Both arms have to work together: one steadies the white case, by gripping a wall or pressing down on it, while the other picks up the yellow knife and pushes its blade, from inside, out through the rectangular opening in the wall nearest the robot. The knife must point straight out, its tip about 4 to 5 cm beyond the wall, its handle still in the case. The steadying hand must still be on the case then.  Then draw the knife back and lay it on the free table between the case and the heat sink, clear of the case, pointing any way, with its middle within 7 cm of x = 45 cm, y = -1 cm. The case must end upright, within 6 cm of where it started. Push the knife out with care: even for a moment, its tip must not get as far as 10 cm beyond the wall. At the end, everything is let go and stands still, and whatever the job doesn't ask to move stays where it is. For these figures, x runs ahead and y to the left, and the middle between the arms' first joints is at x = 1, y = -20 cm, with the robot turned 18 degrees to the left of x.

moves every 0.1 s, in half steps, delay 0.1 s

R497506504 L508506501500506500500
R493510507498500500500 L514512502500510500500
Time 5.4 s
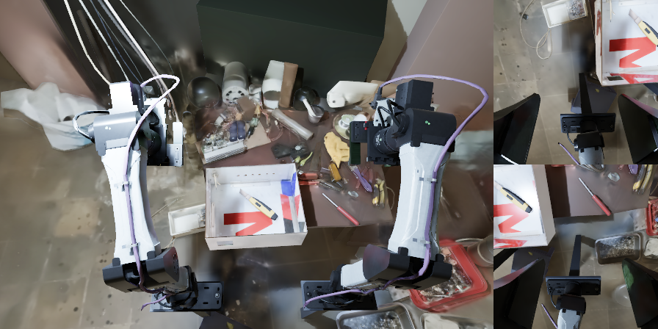C558 R576656349498588547600502499087 L445655347501588547600499500087

R482524516494500499495 L535530506500524500500
R471536526492498499495 L552538512502538502500
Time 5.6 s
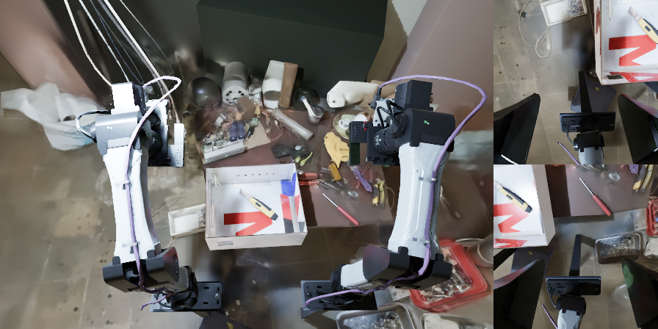C558 R575657350498588547600503500086 L446658347502590544600499498087

R468548534488500499493 L566542514506548501494
R470552538488504499500 L571536518512552501494
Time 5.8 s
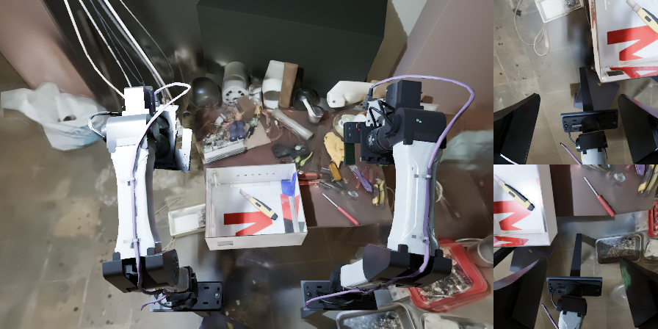C558 R571661352496590544600503504081 L451663348506591540599499487085

R473552540488506497493 L571534518514554498494
R470550538490506497495 L573534519514556498500
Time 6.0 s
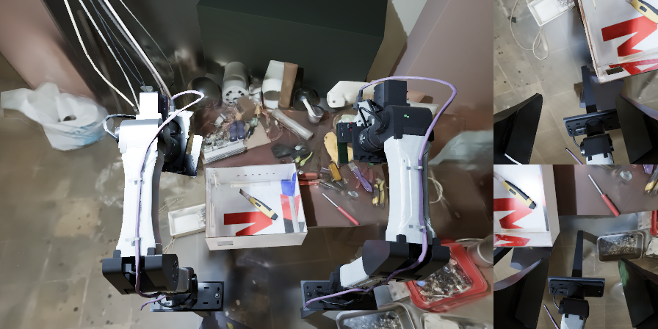C558 R568665355495592540600503504077 L456668348511591539597499474081

R470550538489506495493 L573536521514556498500
R470550538489506495500 L575538521514558496500
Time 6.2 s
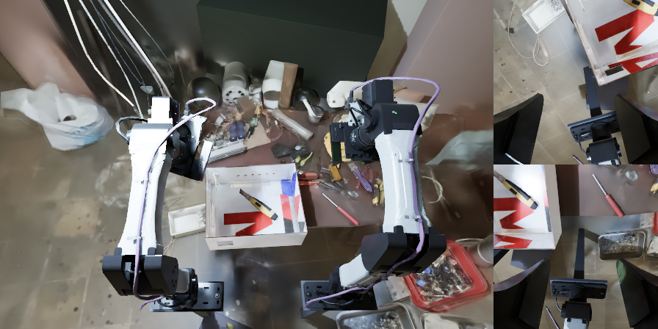C558 R565669357495593537600503505073 L462672349516591537592499461079

R470550538489506495494 L575538521514556496494
R472552536488508497500 L575538521512556497494
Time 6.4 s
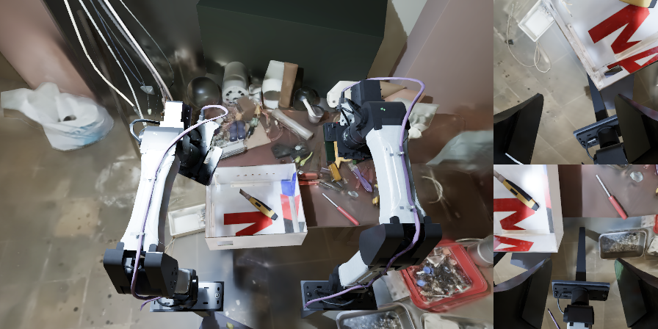C558 R562673360496594534600502506069 L467677350521591535586499449077

R472554534488508497494 L577542521511558495494
R470554534487506495495 L577546523507558495500
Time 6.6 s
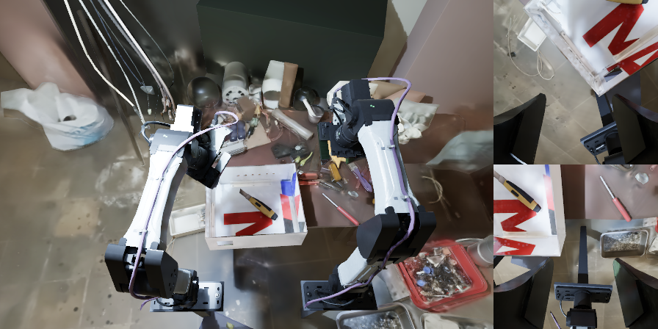C558 R560677363496595531600503506066 L472680351526590534578501438073

R468554534487506495493 L577554523505558495500
R468552534487504495500 L579558523503558496500
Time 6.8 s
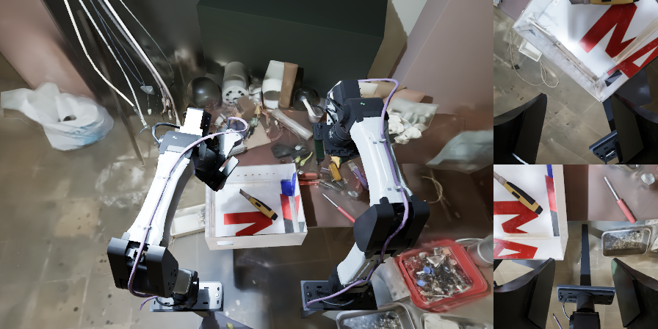C558 R557681365496596528600502506061 L478684352530591530569501428072

R470550536489506495494 L579558519503558496495
R468544538491506495500 L579556519503558496495
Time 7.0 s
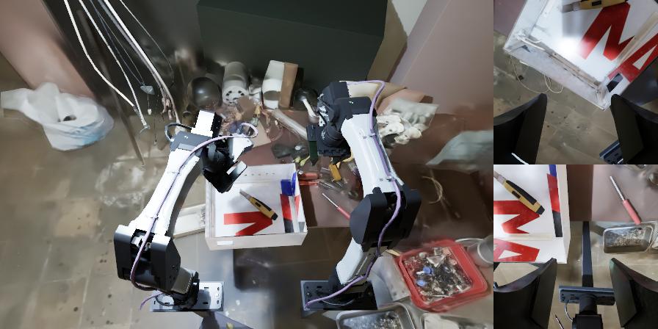C558 R554687367496597523600502507058 L483689353534591525559500419070

R469538540492504497493 L579556517503558496494
R469538540492504497495 L578558515503558496500
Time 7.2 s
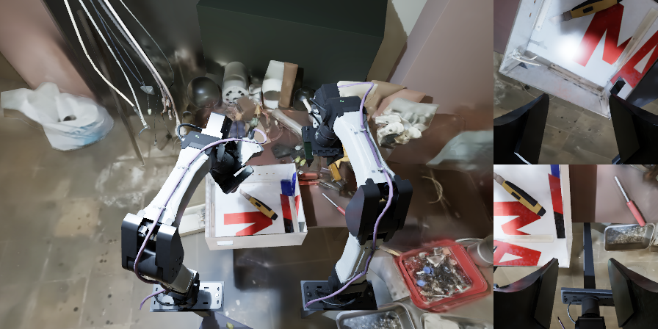C558 R551690370497598520600502507054 L489694355536591520547501412066

R472544536491504495493 L578558513502558496495
R471548530489504495495 L578560511501558494500
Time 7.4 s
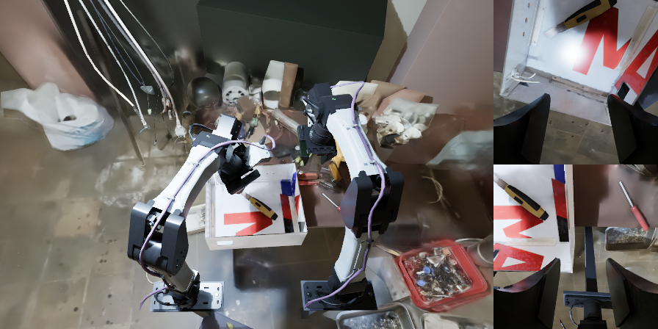C558 R549694373497598517600502507050 L494699356538591515535501406063

R475552525491504495495 L574560511499558494500
R479554523492504497500 L572556511501558494500
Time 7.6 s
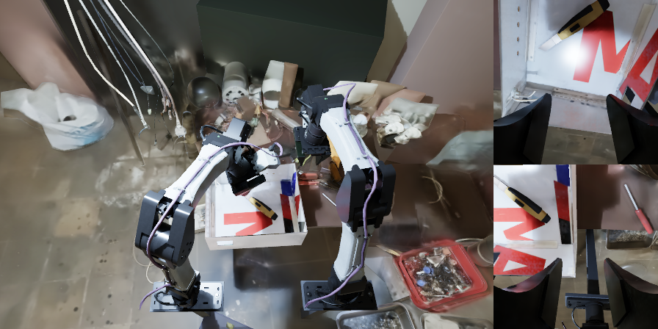C558 R546699375497599514600502508046 L499705356539592508522499402061

R484558520496504497500 L566554512503560494495
R486564516498504496500 L564550516505560491495
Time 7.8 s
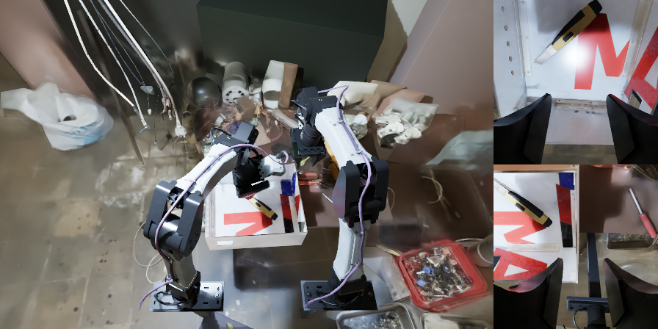C558 R545703377497599513600502508045 L503711356539592501508498400059

R489570509498504496500 L558552517505560489500
R492578503496504497500 L552558514503560490500
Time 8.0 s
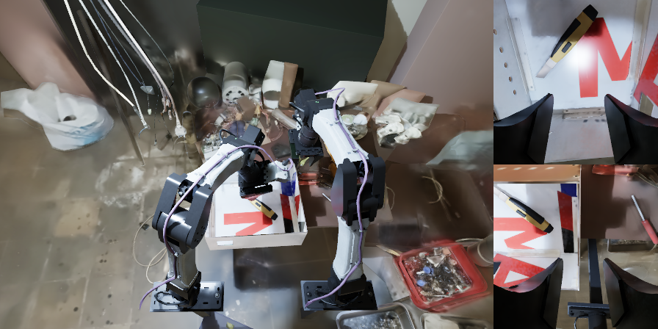C558 R544707378497599514600502508045 L506716357539592496495498400057

R498572502496506497500 L543564509501560492500
R500564502498506496500 L539566505501560492500
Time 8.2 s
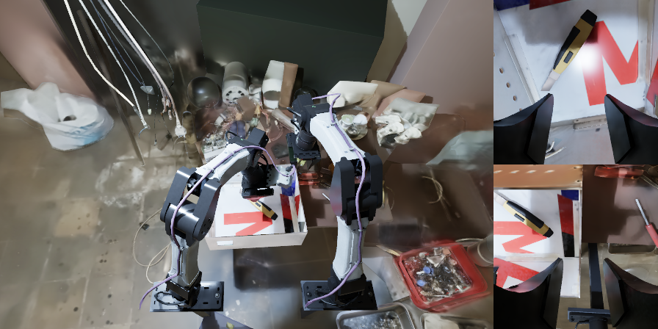C558 R543712378497599513600502508045 L509723358538592491481498402057

R500546502498504496500 L531568502501558492500
R500534500498504496500 L524562501501554492500
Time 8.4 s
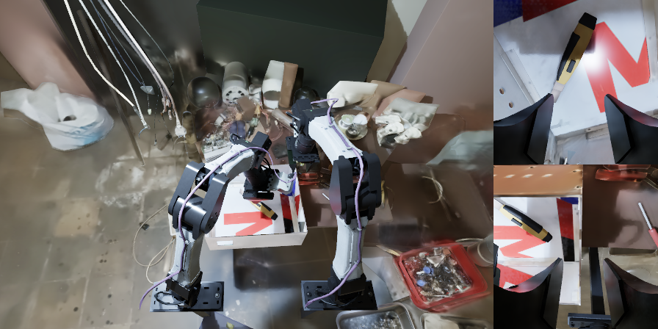C558 R543716378497599513600502508045 L510729358536592486468498405057

R502526498498504496500 L520548500499546490500
R501522492495504495500 L520538502499540490500
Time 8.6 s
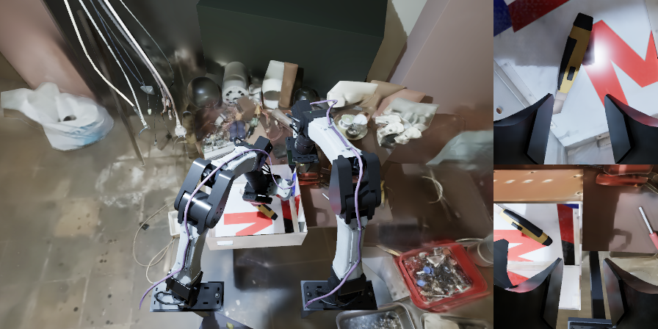C558 R543716379497599515600502508045 L510734358534592482458498409057

R503520490493504495500 L520530500499534490500
R503516490493504495500 L518528498497528492500
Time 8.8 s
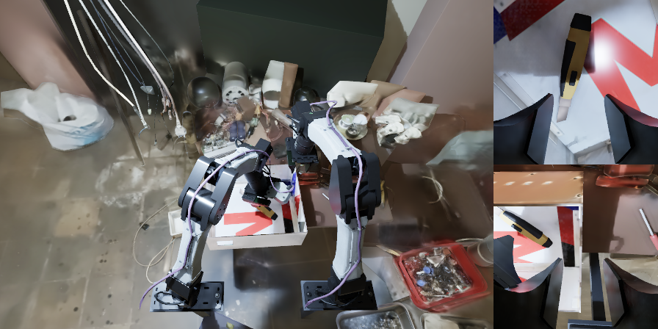C558 R543717379497599515600502508045 L511737359534592480451499413057

R503516490493504495500 L515526494495524493500
R503514490493504495500 L515520494495522495500
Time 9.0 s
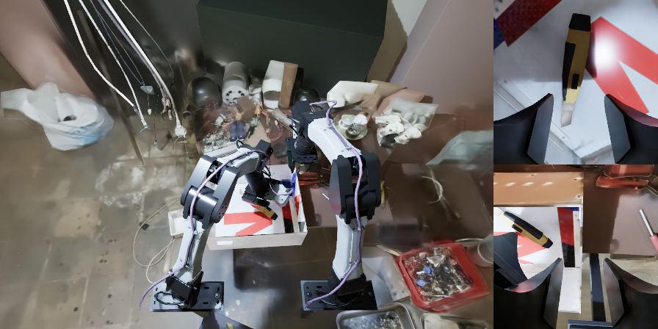C558 R543717379497599515600502508045 L511740359533592478446499416057

R503514490493504495500 L515516492495518495500
R503510490494502497500 L515514492495516495500
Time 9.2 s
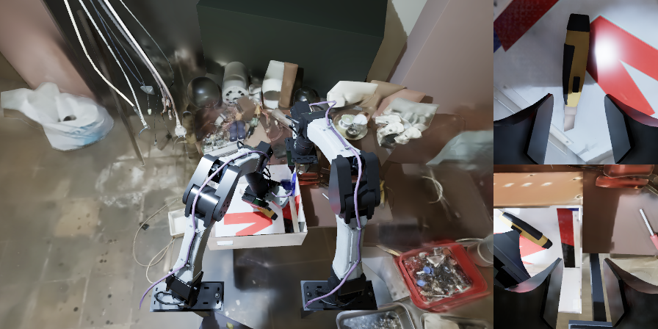C558 R543718379498599514600501507045 L511741359532592477443500418057

R503506492 L513516492495516495500
R503500494 L511518493494516497500
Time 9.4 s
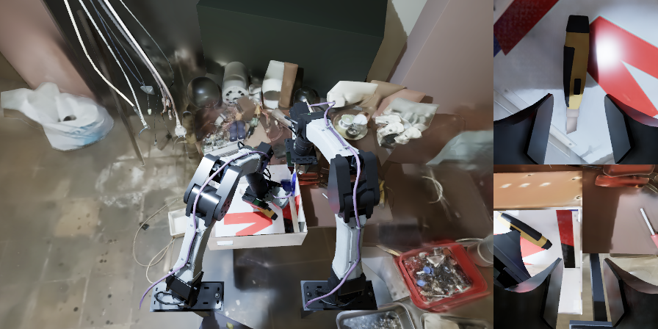C558 R543719379499599514600500506045 L511742359532592476441500420057

R503500494 L511516493494512497500
R502500496 L511508491494510497500
